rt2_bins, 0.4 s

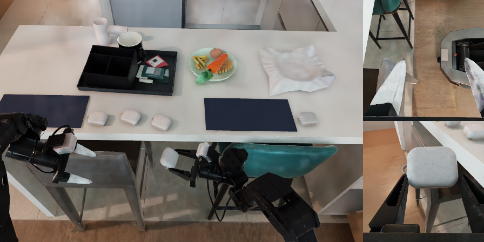R 410 43 28, 23 97 -5, 97 -23 0, 59. L 345 268 81, 7 -83 -55, -100 -8 0, 73. Camera 5 15 751, 61 2 -79, 6 -100 2

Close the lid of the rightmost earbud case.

0 141 85 133 118 131 102 207 123 141 136 129 128 129 0
